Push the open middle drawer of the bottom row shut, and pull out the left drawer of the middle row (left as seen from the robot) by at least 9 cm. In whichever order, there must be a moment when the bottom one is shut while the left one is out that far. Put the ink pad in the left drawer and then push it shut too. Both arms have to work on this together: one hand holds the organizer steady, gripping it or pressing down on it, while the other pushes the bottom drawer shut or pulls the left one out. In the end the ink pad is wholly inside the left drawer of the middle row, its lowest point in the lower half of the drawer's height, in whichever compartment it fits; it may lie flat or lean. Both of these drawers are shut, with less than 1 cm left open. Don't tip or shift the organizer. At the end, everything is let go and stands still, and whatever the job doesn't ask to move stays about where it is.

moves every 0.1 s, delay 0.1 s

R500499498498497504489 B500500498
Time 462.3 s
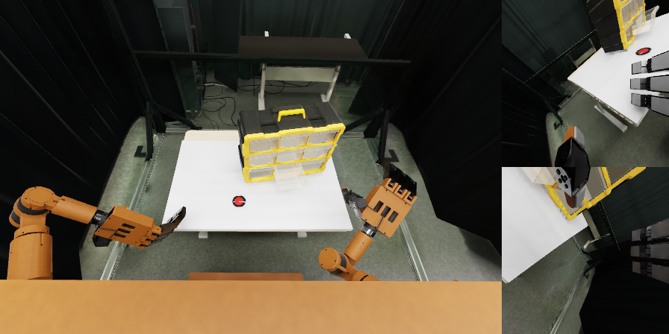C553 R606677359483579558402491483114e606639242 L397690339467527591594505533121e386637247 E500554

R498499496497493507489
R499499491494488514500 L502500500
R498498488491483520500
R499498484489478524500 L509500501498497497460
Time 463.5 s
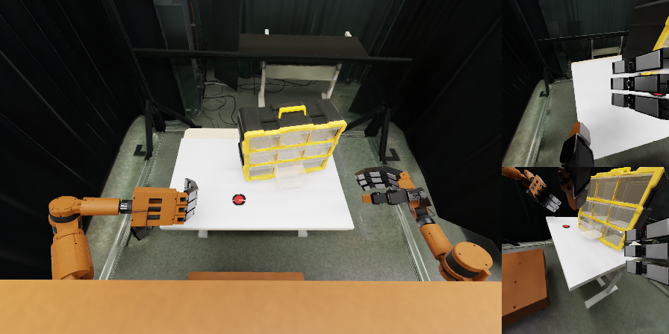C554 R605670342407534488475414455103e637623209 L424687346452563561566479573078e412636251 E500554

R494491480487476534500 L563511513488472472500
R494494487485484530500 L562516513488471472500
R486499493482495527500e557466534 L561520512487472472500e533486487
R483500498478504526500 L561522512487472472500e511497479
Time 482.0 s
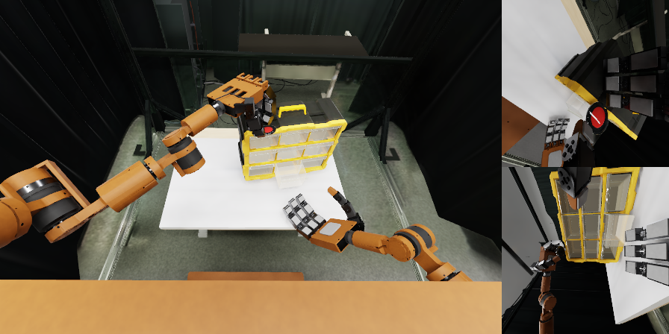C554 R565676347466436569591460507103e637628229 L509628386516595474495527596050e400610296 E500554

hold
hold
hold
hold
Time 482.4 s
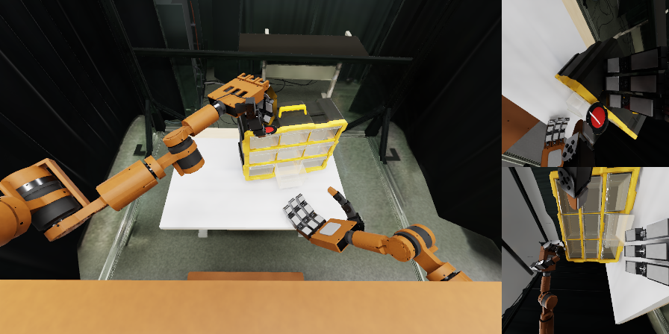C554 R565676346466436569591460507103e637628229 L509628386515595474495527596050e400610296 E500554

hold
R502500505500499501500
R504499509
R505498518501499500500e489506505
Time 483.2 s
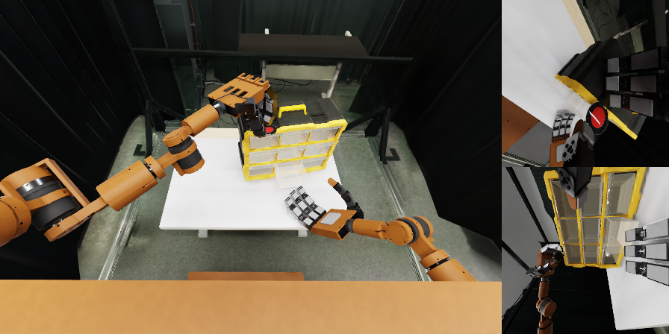C554 R567677358465436568591460509103e632630235 L509628386515595474495527596050e400610296 E500554

R493499530e478507522
R493499531e477507522
R493499531
R494499528
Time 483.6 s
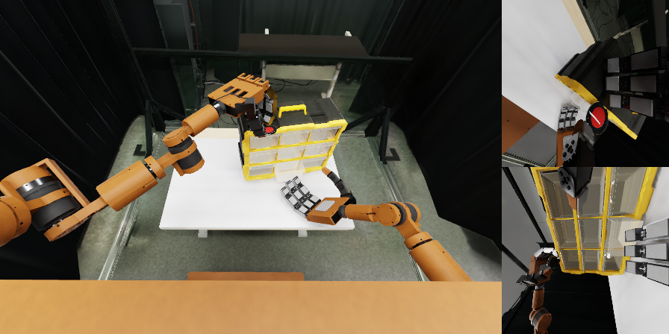C554 R564677371464436568591460510103e625633245 L509628386515595474495527596050e400610296 E500554

R494499526
R495499521
R496500516
R498500510
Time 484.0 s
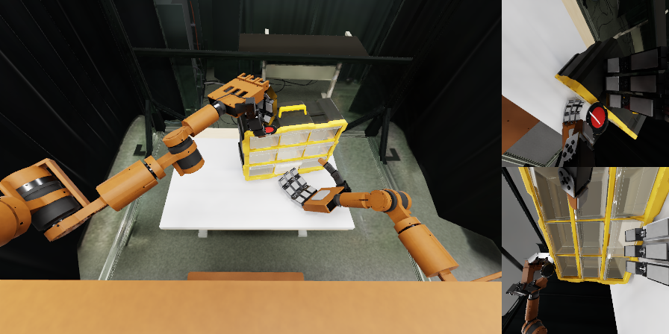C554 R563676381465436568591460509103e621632254 L509628386515595474495527596050e400610296 E500554

R499500505
R499500502
hold
R501500495
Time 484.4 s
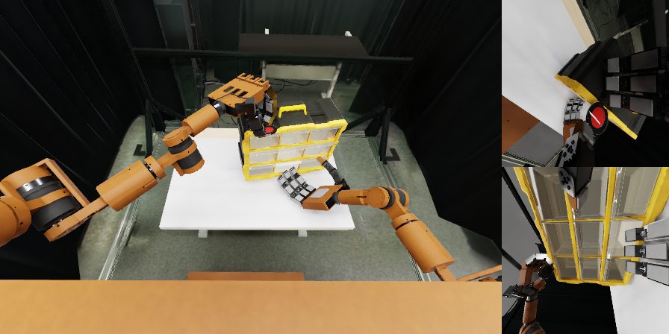C554 R562677383464436568591460510103e620632256 L509628386515595474495527596050e400610296 E500554

R502500490
R503500482
R505502476
R504503480
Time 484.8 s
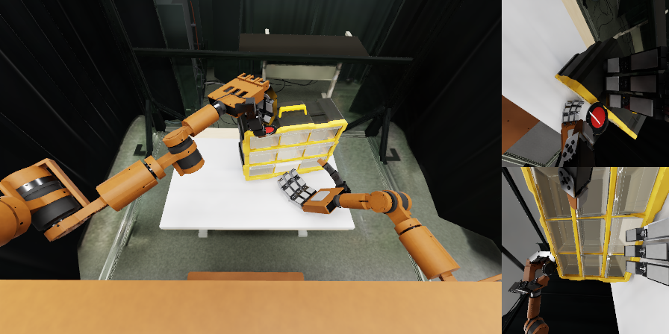C554 R562676377465436568591460510103e621633252 L509628386515595474496527596050e400610296 E500554

R504502486
R502501493
R500501498
hold
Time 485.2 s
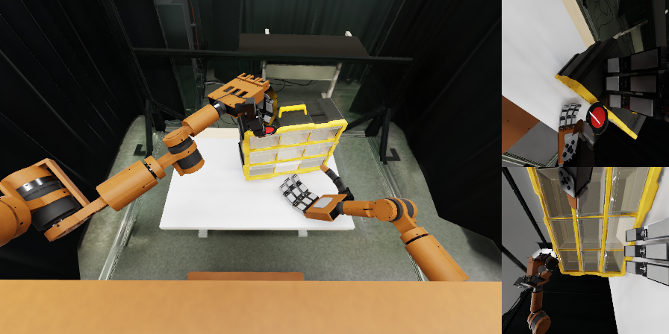C554 R563677372464436568591460510103e624633247 L509628386515595474496527596050e400610296 E500554

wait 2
R496497497501501501472
R491492494502502502472
R480486490503503503500
R470483488505504504500
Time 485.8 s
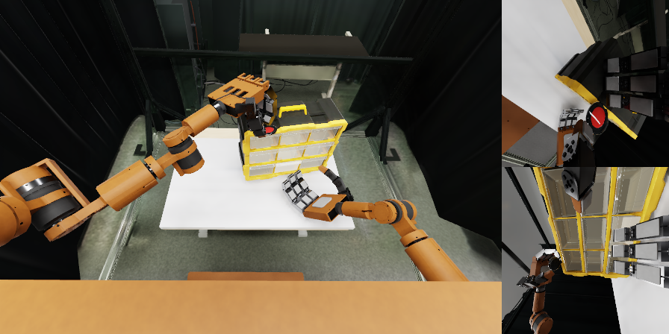C554 R561674371468434568592462506075e621634245 L509628386515595474496527596050e400610296 E500554

R461483492507504504500e458512480
R456484497507504505500e445512481
R456486500506505506500
R458487501506504505500
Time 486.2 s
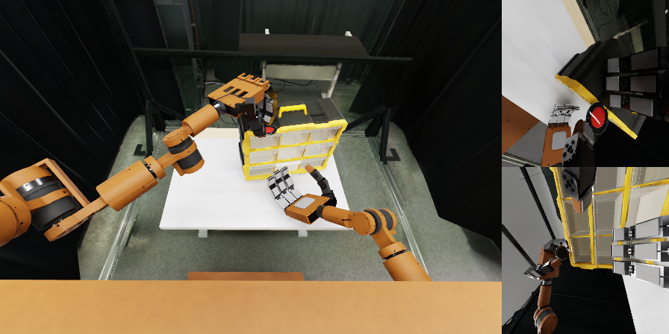C554 R544666369477426563595468497075e606638238 L509628386515595474496527596050e400610296 E500554

R469491501504502503500
R480494500503502502500e464499490
R490497500e472499490
hold
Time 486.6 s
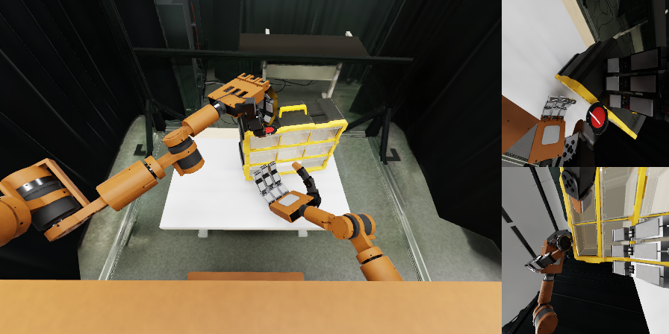C554 R533663369482421559596472492075e593638236 L509628385515595474496527596050e400610296 E500554

hold
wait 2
R499501504
R498501509
R497501515500499499500
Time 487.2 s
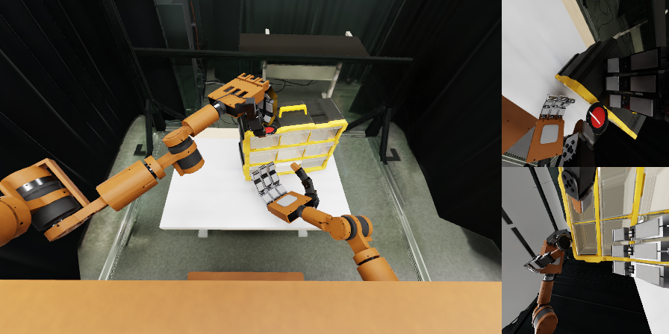C554 R532664370483422560596473491075e590638236 L509628385515595474496527596050e400610296 E500554

R496500520e487498516
R496493516e484497510
R497488510
R498484505
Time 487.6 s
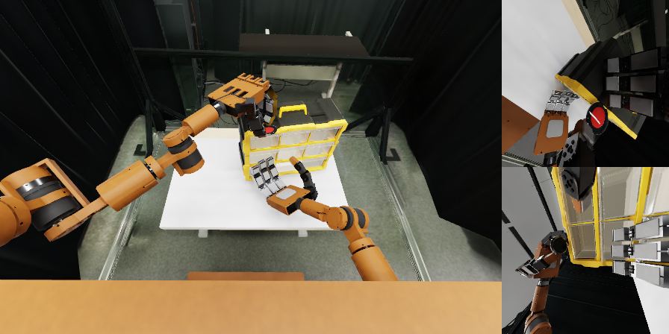C554 R532662376482421559596472492075e586637241 L509628385515595474496527596050e400610296 E500554

R499482501
R500485500
R500489500
R500494499e490499495
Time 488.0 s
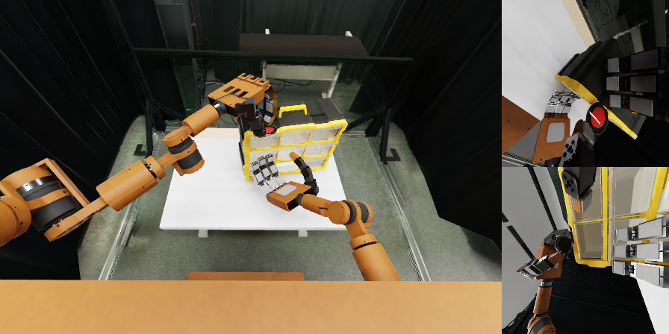C554 R531657377481422560595471493075e585637241 L509628385515595474496527596050e400610296 E500554

R501498497e490499493
R502500492
R502500489
R504500483
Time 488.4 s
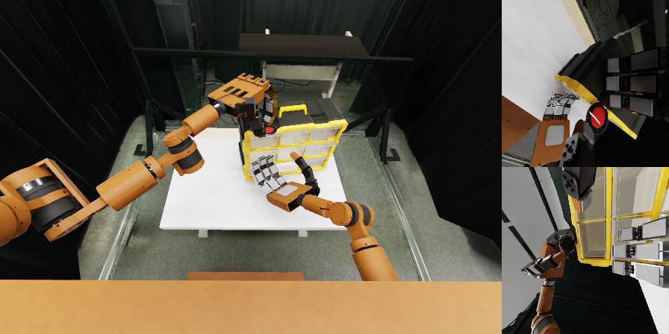C554 R531655375482422560596472492075e583637238 L509628385515595474496527596050e400610296 E500554

R505500478
R505500474
R506501472
R507501472
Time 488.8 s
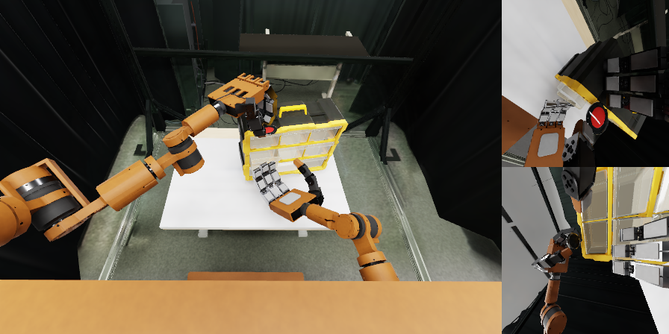C554 R533655365482422560596472492075e584637229 L509628385515595474496527596050e400610296 E500554

R506501471
R505500472e501496471
R506500474e501495473
R506501480
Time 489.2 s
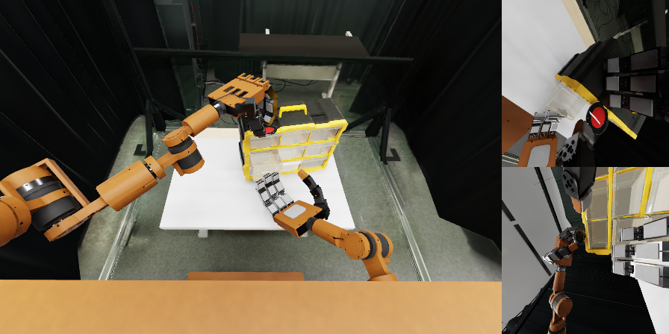C554 R535655353481422559596471493075e587636217 L509628385515595474496527596050e400610296 E500554

R504501484
R502501489
R502501493
R501506497
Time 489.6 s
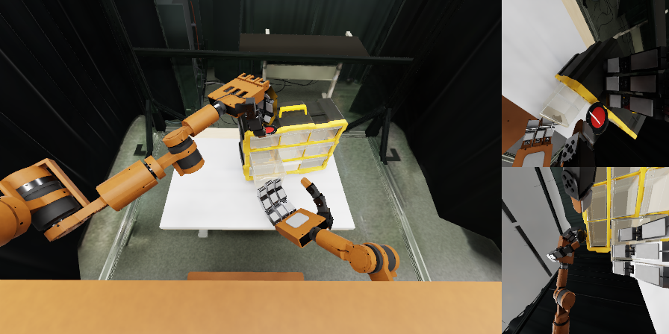C554 R537655347482422560596472493075e588634210 L509628385515595474496527596050e400610296 E500554

R500512500
R501522497
R502530493
R504530483
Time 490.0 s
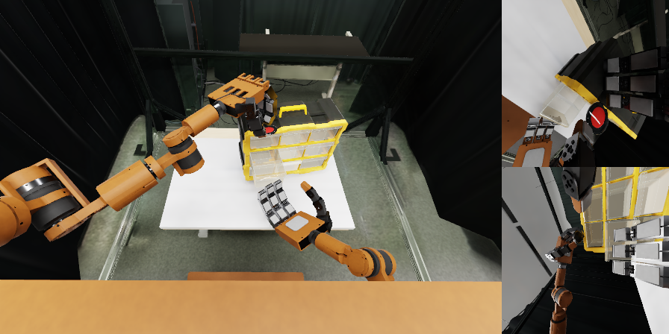C554 R537662346482421559596472492075e590634209 L509628385515595474496527596050e400610296 E500554

R506527475
R505520479
R504514485
R502506493
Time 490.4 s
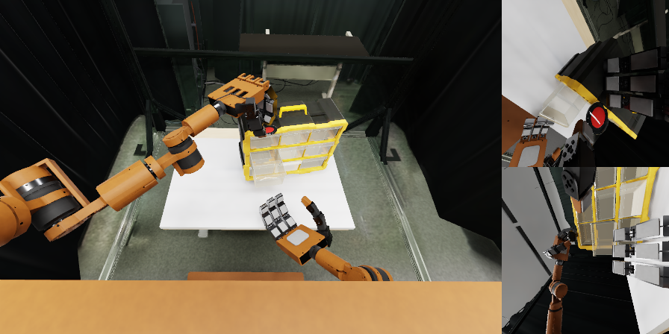C554 R539672337482422559596472492075e595633205 L509628385516595474496527596050e400610296 E500554

R500502498
hold
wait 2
L501494498
L501488496
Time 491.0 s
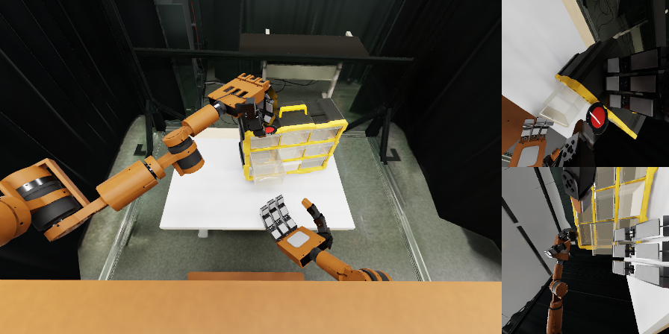C554 R540673336482421559596472492075e596633204 L509628385515595474496527596050e399609297 E500554

L503484490504503503500
L505483484508506507500
L509486479515511512500e481475518
L511490475520515516500e483471519
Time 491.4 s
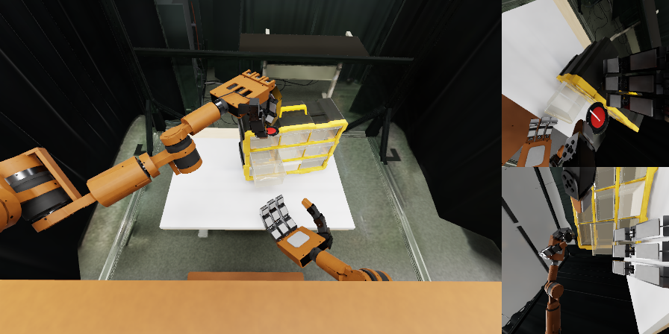C554 R540673336482421559596472492075e596633204 L511623379507598480500520598050e395604300 E500554

L509498476526518521500
L512503474526520522500
L512508479526521522500
L511510486526521521500
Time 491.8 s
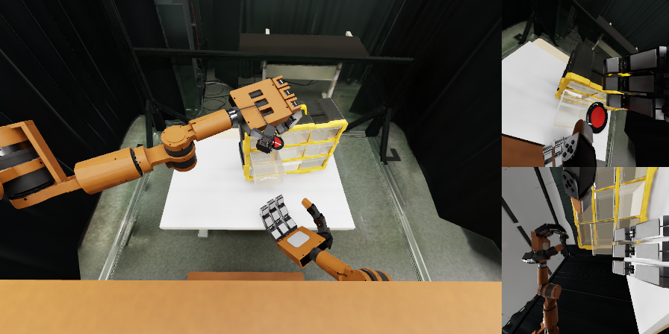C554 R540672336482421559596472492075e596633204 L515624369477595519527487595050e391594307 E500554

L509515493526520521500
L508517499526520522500
L507518502525520522500
L507518503525520521500
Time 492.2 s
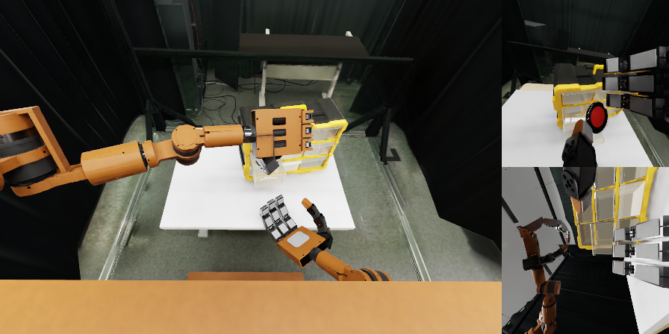C554 R540672336482421559596472492075e596633204 L519630367462568563561467572050e395588310 E500554

L506521503520516517500
L505524503516512513500
L503523503510508508500e510517492
L501521502504504504500e508520490
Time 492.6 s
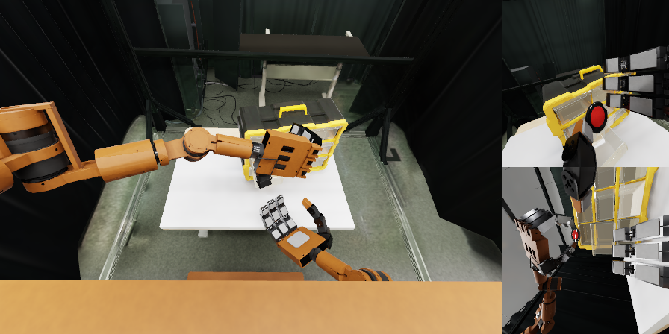C554 R540672336482421559596472492075e596633204 L521638369467536587582466546050e401587311 E500554

L500517500502502502500
L501511499
L500505500
hold
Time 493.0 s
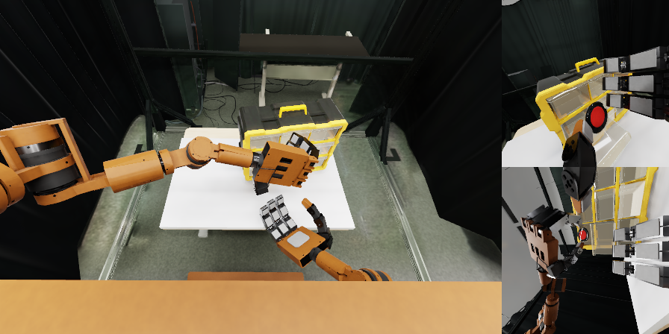C554 R540672336482421559596472492075e596633204 L521645369468533589585468542050e403593308 E500554

hold
hold
L500504502
L499508503500502500500
L498514502499503501500
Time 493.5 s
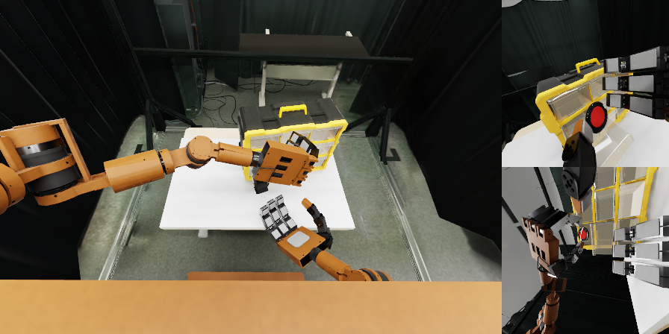C554 R540672336482421559596472492075e596633204 L521646370469532589585467541050e403593307 E500554

L497519502499503501500
L498520502
L500519500
L500516499
